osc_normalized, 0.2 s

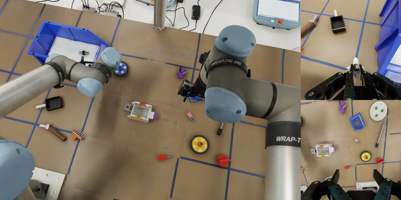R 483 -238 325, -14 1 -99, -7 -100 0, 87. L 555 244 71, -11 48 -87, 97 24 1, 18. Camera 256 -122 972, 30 7 -95, 22 -98 0

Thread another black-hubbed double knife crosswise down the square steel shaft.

[0.000, 0.000, 0.000, 0.000, 0.000, 0.000, -0.99, 0.000, 0.000, -0.010, 0.000, 0.000, 0.000, 1.00]
